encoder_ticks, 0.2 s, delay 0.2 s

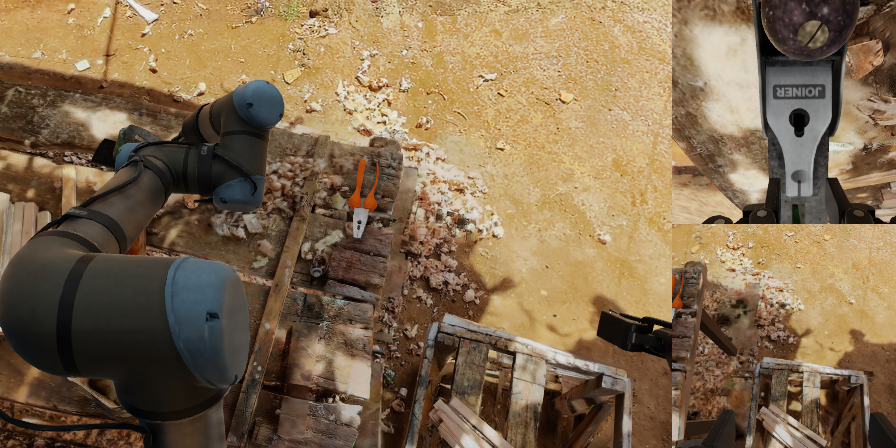R joints -72 -54 -110 -79 84 15, 368 -323 425, 48 2 -88, 1 -100 -2, 88. L joints -82 -122 -96 -38 130 110, 664 406 100, 7 65 -76, -99 10 0, 33. Camera 112 -22 1073, 43 9 -90, 20 -98 0
1224,1436,796,1146,3005,2224,88,1117,655,952,1621,3532,3295,33

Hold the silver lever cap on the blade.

1224,1436,796,1146,3005,2224,88,1051,677,1106,1296,3554,3040,32
